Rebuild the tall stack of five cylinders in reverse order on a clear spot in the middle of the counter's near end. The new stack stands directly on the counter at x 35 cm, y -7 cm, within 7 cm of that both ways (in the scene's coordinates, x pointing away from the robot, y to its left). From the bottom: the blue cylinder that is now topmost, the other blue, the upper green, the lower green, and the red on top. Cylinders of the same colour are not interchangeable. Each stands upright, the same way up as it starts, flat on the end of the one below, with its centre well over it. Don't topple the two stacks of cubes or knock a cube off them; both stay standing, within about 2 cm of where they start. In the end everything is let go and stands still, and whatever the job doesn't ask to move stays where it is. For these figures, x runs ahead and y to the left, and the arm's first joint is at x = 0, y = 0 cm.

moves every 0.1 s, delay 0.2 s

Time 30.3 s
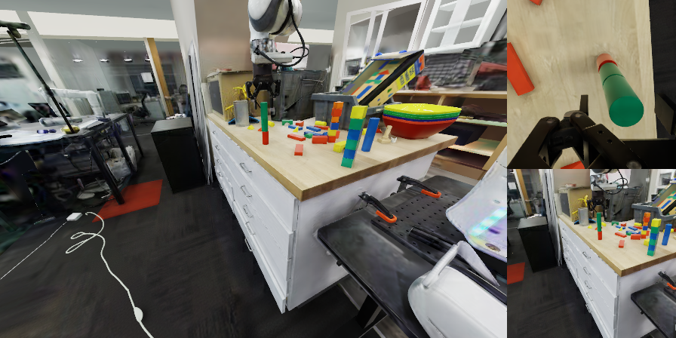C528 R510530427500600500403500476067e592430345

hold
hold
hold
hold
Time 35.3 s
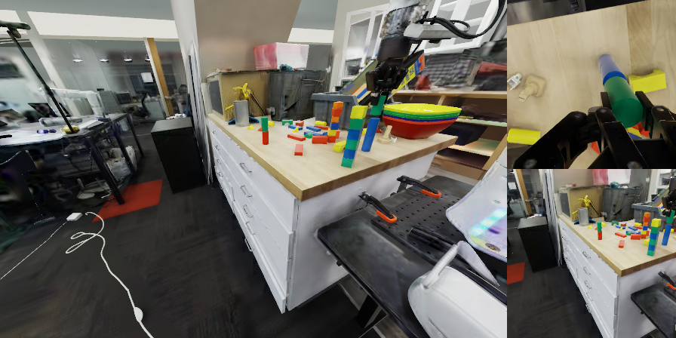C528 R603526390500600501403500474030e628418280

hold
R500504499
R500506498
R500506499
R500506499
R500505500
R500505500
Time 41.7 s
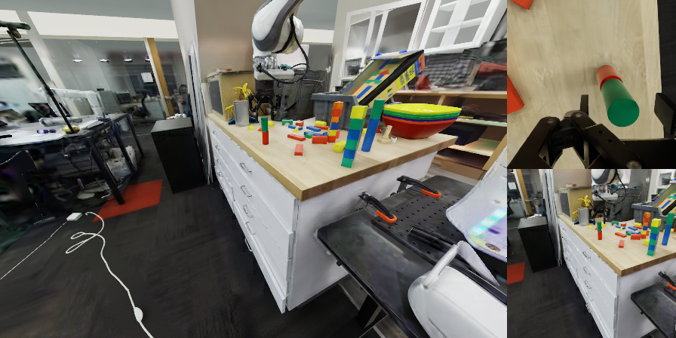C528 R510542425498600498403498476066e592432348

R498506504
R497503503
R498500503
R500499502
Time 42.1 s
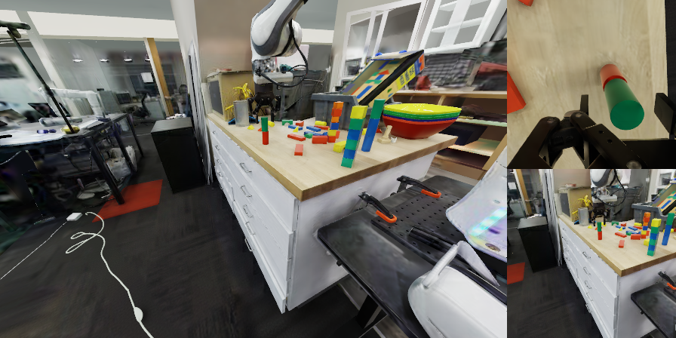C528 R511544426500600500403500476066e591433349

hold
R501499499
R501499498
R501499498
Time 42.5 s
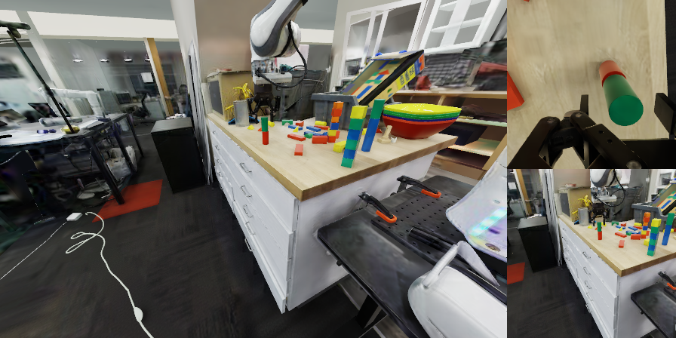C528 R510544427500600500403500476066e590434349

R501499498
R501499498
R501499498
R501499498
R503500497
R504500495
R504500496
R503500496
R503500496499499500460
R503501496499499500460
R503500496499499500460
R503500496499499501460
R503499497500500501460
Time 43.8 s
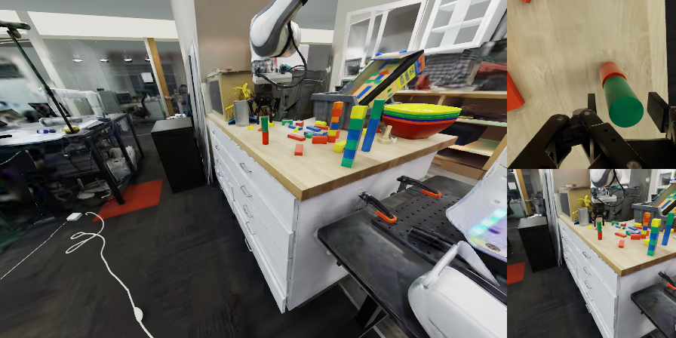C528 R510545427501600500403500476049e590434349

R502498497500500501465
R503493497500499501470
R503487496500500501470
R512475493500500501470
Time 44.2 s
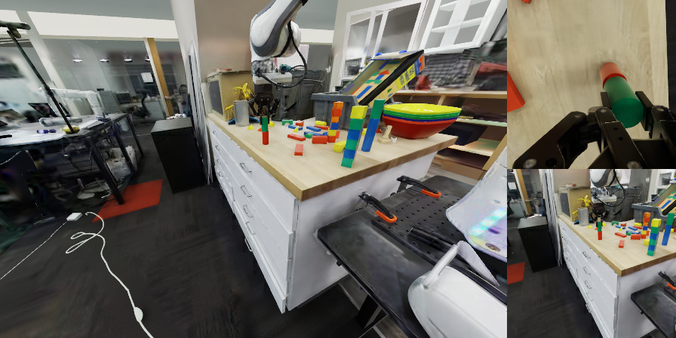C528 R510545427501600500403501476030e591434349

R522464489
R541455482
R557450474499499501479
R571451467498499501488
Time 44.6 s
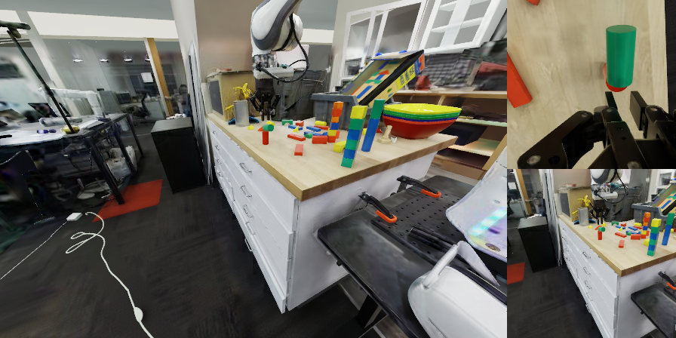C528 R513539426501600501403501476016e593431346

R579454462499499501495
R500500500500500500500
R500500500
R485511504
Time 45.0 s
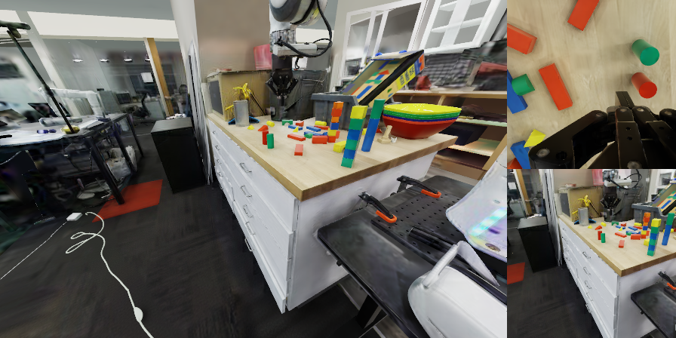C528 R530525421502600500403502476000e602422335

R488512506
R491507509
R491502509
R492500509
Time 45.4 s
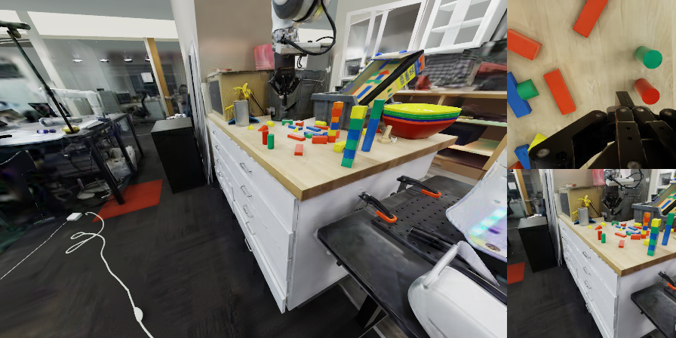C528 R530526419502600499403502476000e603421333

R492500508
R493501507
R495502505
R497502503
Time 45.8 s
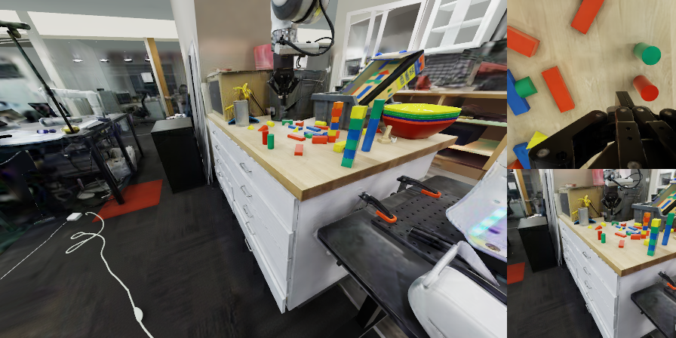C528 R529526421502600499403502476000e602421334

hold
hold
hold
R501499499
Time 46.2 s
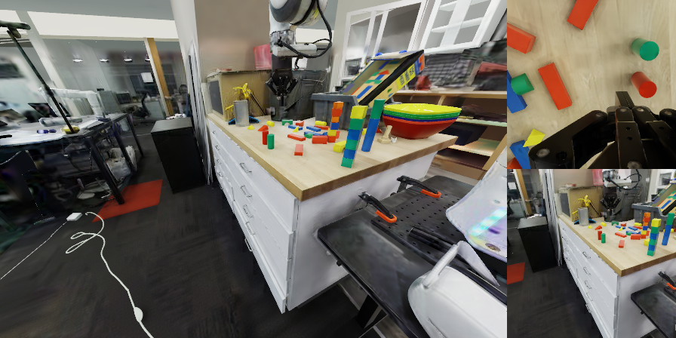C528 R528527422502600500403501476000e602422335

R501499499
R500499497501501500540
R498500495503502500540
R494502488509504500540
R491505481514506500540
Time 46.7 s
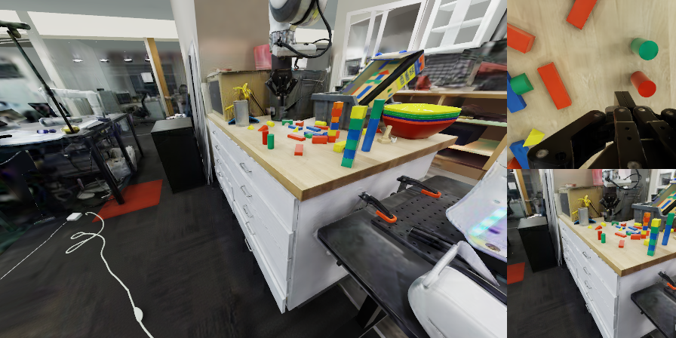C528 R527526422501600500403501477007e601422335

R487510469521510499540
R485512460526512499538
R486515456529514499529
R492513460524512501520
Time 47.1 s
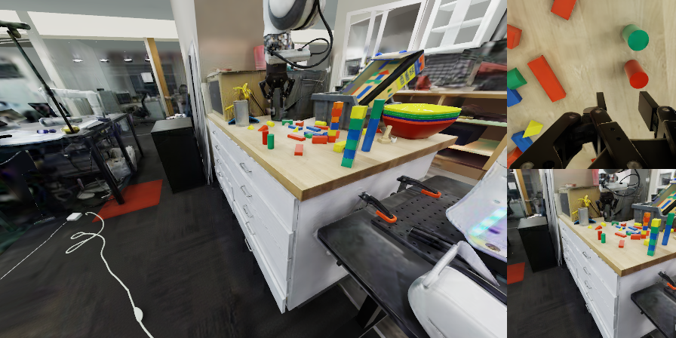C528 R521529420503599516401505485042e601421332

R495515464523512501511
R499512474519510502500
R498518477522511501500
R499516482518509502500
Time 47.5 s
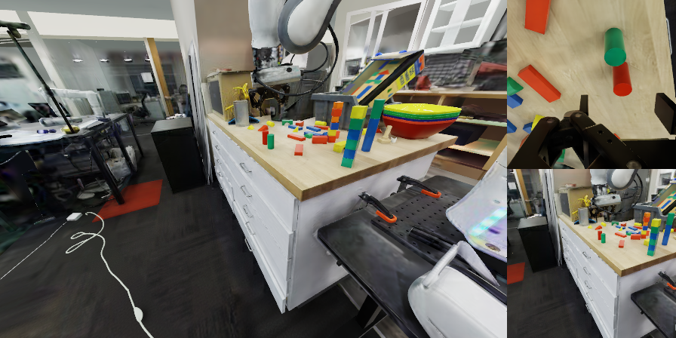C528 R515534410507591542400508499067e599420326

R496524480521512501500
R498520485516510500500
R497526488518511499500
R496530492521512499500
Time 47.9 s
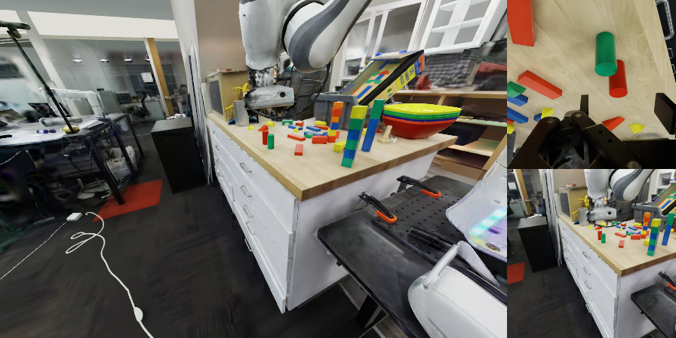C528 R512538404510580560401505510066e595421325

R497531499522512499500
R496533502521511499500
R498527506514508498500
R500520509508505498500
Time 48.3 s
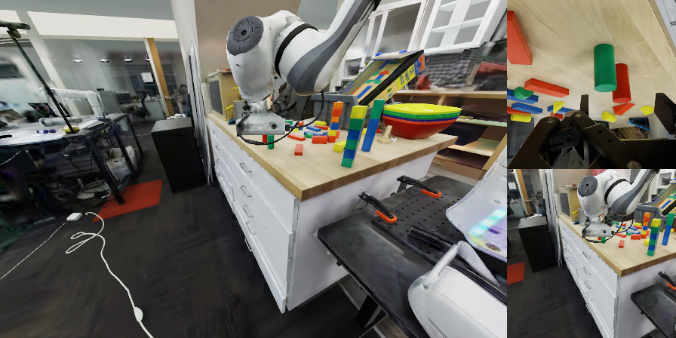C528 R511546401517565574402501522066e587425328

R502510510504503498500
R504502510502502498500
R505498506
R505497503
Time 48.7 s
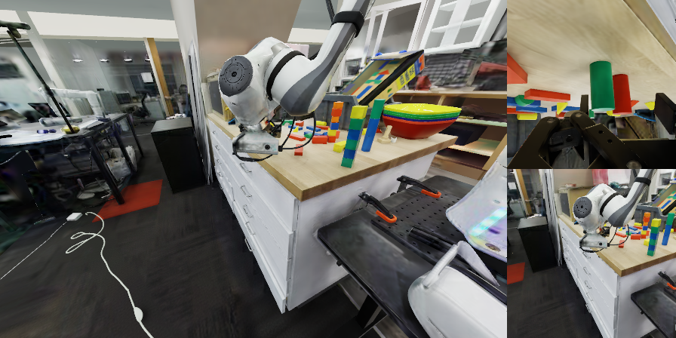C528 R509553402520559578404498526066e579430331

R506498502
R507499501
R506500501
R505500500
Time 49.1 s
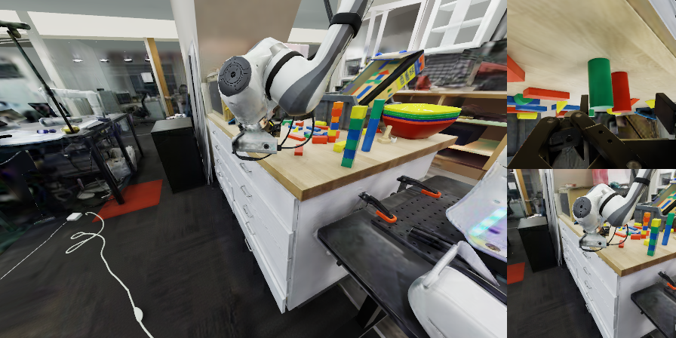C528 R509552403521558579404498527066e579431331

R503501499
R503501498
R503501498
R502501499
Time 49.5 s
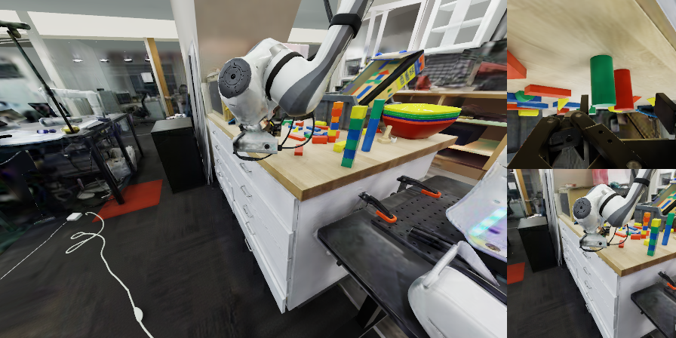C528 R510552403522557579404499527066e579431331

R502501499
R502500499
R502500498
R501500498
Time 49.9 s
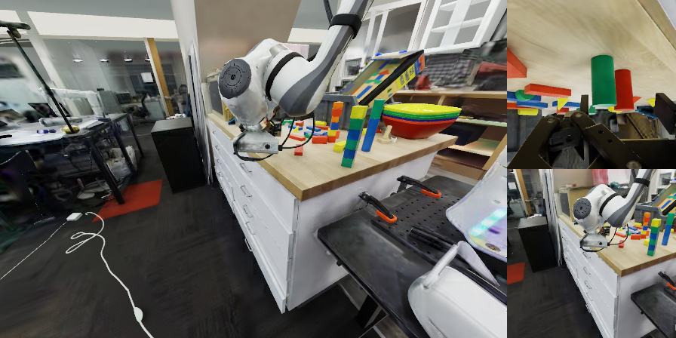C528 R510552403522557579404500527066e579431331

hold
hold
hold
R504502503
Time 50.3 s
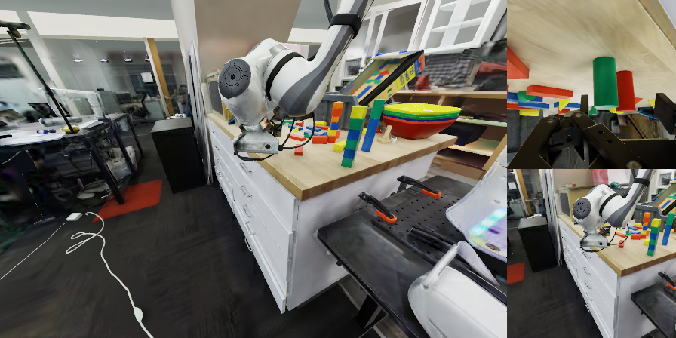C528 R510553403523558579404500527066e579431331

R508505507
R513511516
R515516524
R511518525
R507519524500498502500
R501515517500498503500
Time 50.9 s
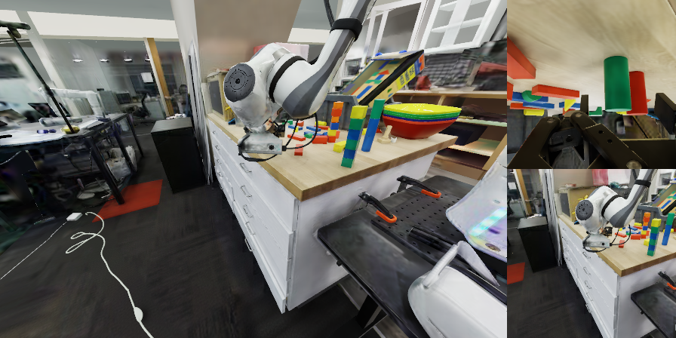C528 R515554406525557578404502529066e579431332

R497510511501498503500
R494506506501498504500
R492505505501498504500
R492504505501498504500
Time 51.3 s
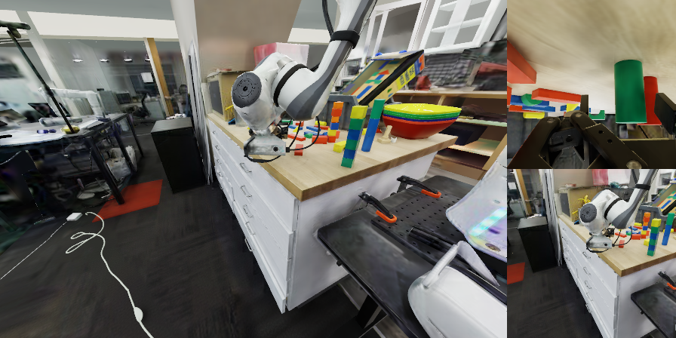C528 R518558410525557578404503529066e578432334

R493504505501498504500
R495504504500499503500
R497504503
R498502502
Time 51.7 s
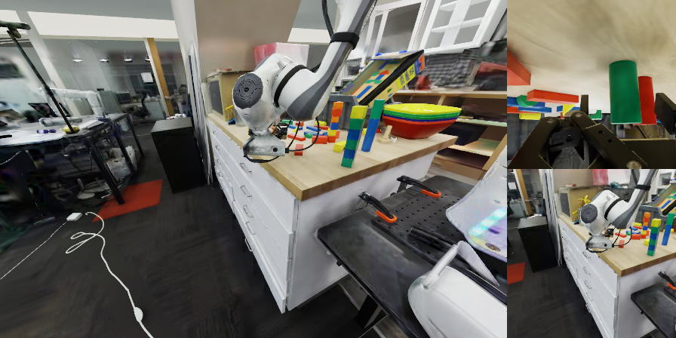C528 R516558411523557579404501527066e578432334

R498501501
R497500500
R497500500
hold
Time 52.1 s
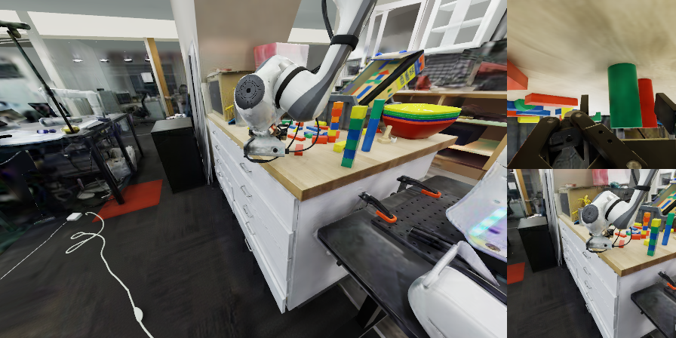C528 R516559411522558579404500527066e578433335

hold
hold
hold
hold
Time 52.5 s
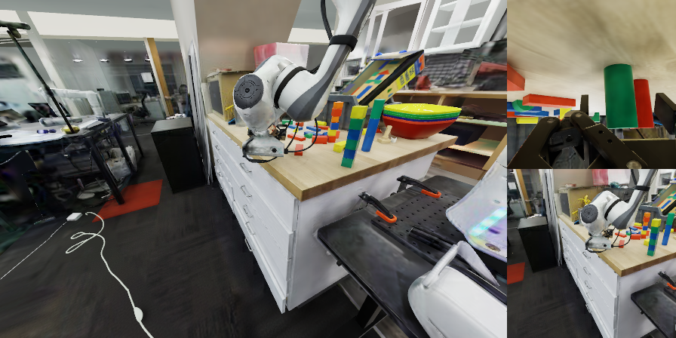C528 R516559411522558579404499527066e578433335

R501499500500500499460
R501499500500500499460
R501499500500500499460
R501499500500500499460
R501498500500500499460
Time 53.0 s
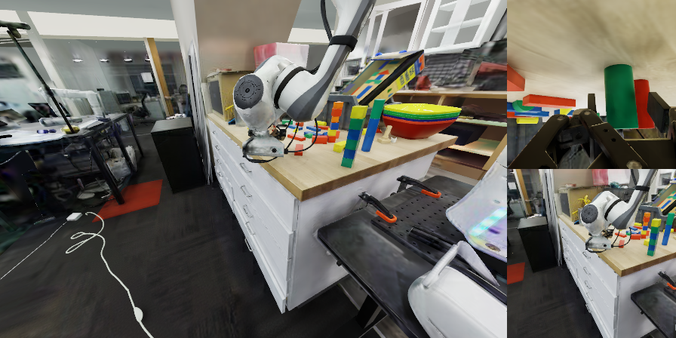C528 R516559411522558579404500527049e578433335

R501498500500500499465
R501497500500500499471
R501497500500500499471
R501493499500500500471
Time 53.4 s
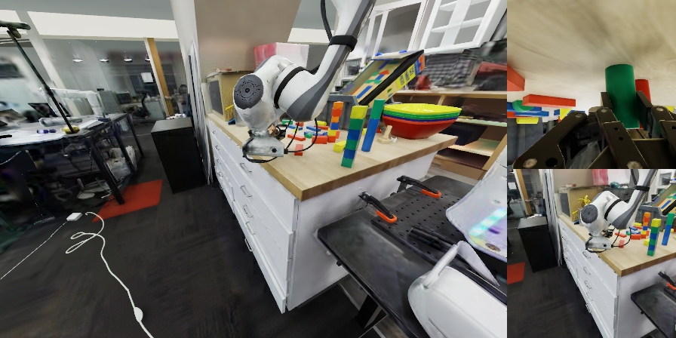C528 R516559411522558579404500527029e578433335

R501490499
R502485496490500503490
R502480494480500505490
R503476490470500508490
R504471488466500510490
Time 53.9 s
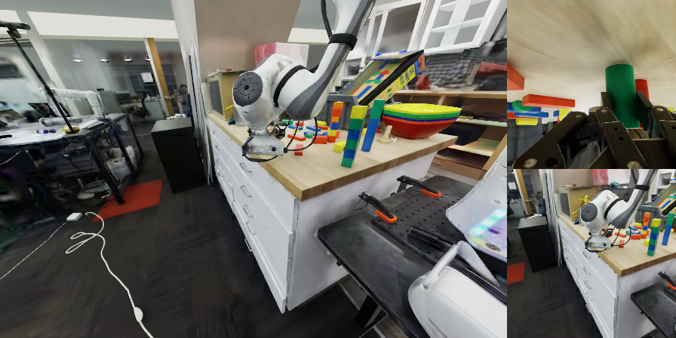C528 R515559411522561576404500527029e580432335

R505473484466499511490
R507479479467499511490
R508487474469499511490
R508492471470499511490
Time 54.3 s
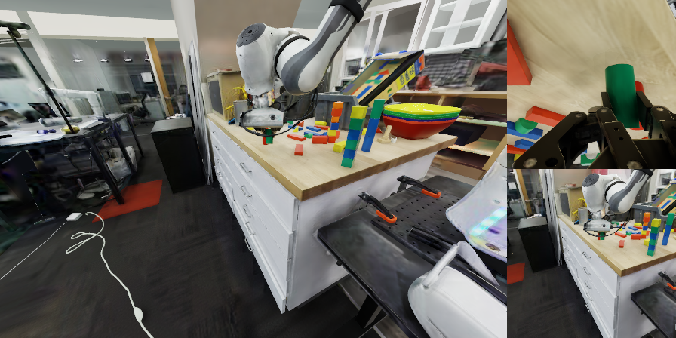C528 R515552409516585550404502528029e590426335

R508497471470499510490
R508500473471499510490
R508504476470499510490
R509507477469500509490
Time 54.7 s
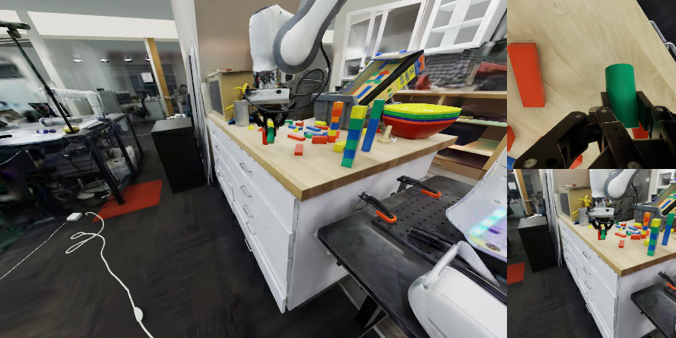C528 R515551403506598518404501527029e596424336

R507512480466500510490
R502516483463500511490
R497519489462500511490
R494520493463501511490
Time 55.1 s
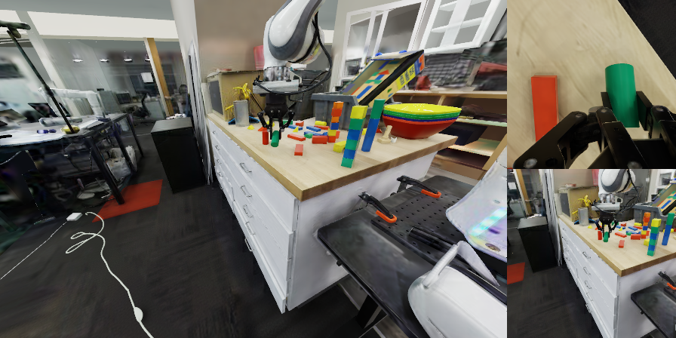C528 R519553396497599486404501526029e599425340

R491519497469501510490
R489516498476502508490
R489511499484502505490
R489505498491501503490
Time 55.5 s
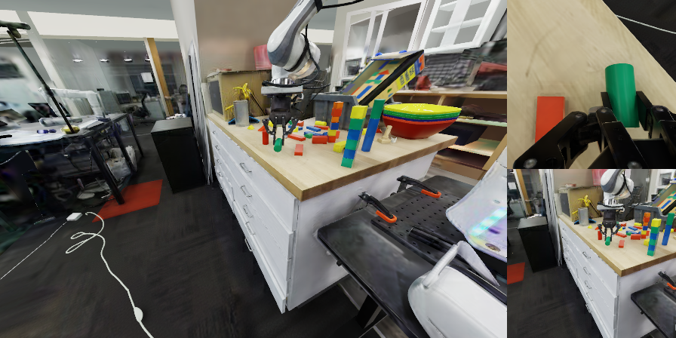C528 R521559393488588454403501526029e601433354

R491499497495501501490
R493496497497501501490
R496495497
R498496498
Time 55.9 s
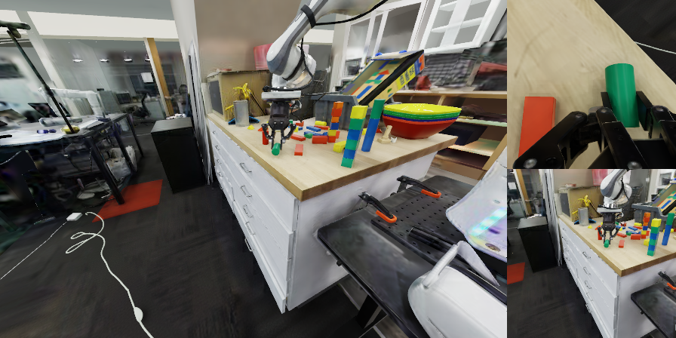C528 R519562393485583446403499525029e601439360

R499497498
R500498499
hold
hold
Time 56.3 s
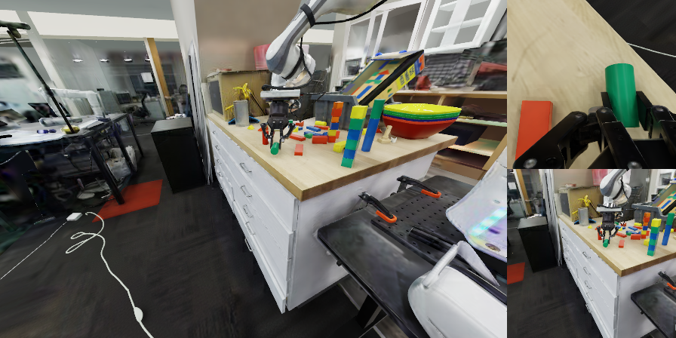C528 R518561393484582445403499526029e601439361

hold
hold
hold
hold
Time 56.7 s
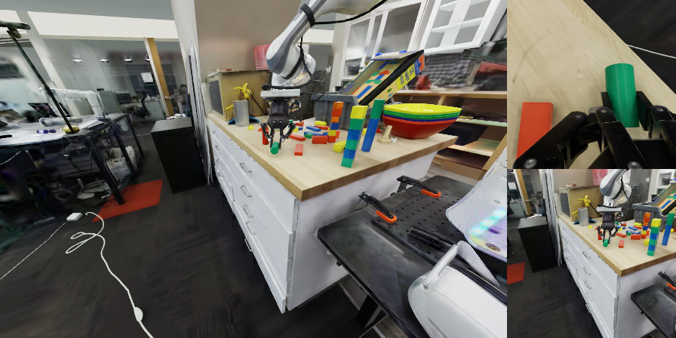C528 R518561393484581444404499527029e601439361

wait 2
R499502499
R499504499
R499506500
R499506500
R499507500
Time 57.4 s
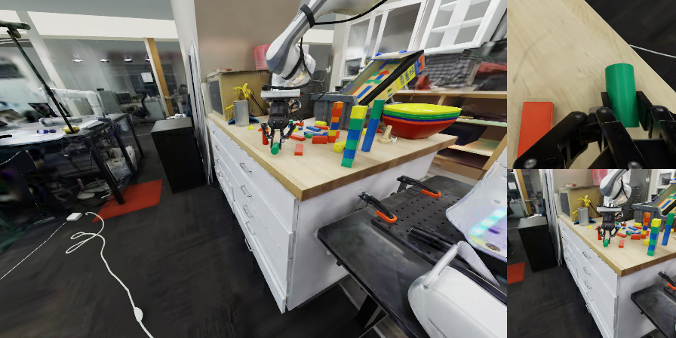C528 R519561393484582444404499527029e601439361

R499507501
R499506501
R499506501
R498506501
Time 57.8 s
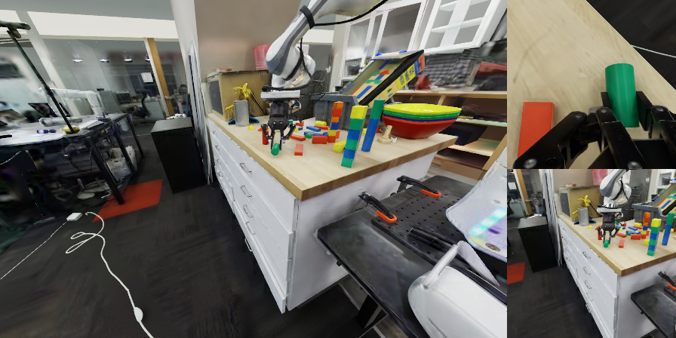C528 R519562393484581444404500527029e601439361

R498506501
R498506501
R498506502
R498506502501500500528
R498506502501500500528
R498505502501500500528
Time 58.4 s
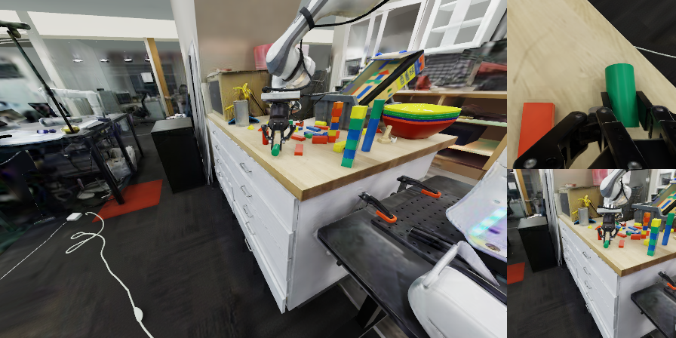C528 R519563392485581444404500527029e600440361

R499503502501500500521
R500502502501500500512
hold
hold
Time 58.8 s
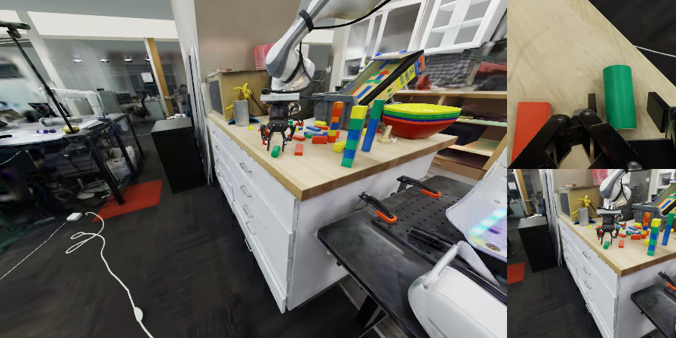C528 R518564393484581444404500527055e600440362

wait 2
R501495500506500498500
R501491500511500497500
R502487497517500494500
R506483493521500492500
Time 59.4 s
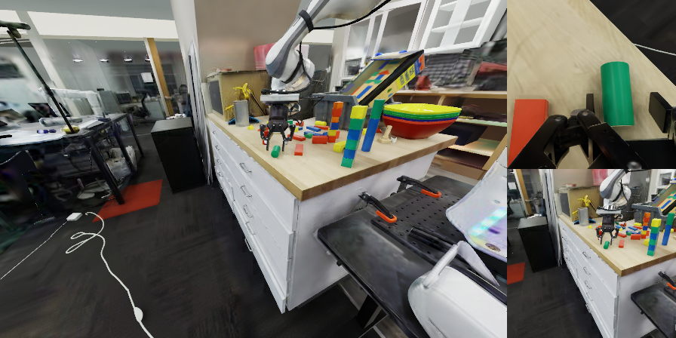C528 R517564394484583446404499527057e600440361

R509483490526501490500
R513484490529501490500
R516487489531501489500
R518489489533502489500
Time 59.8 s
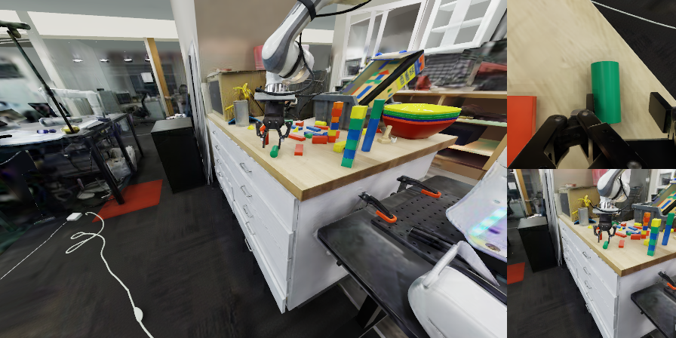C528 R514562395488593464403498526057e598434353

R518492490534502489500
R517493490534502490500
R516495490534502491500
R515496491533502492500
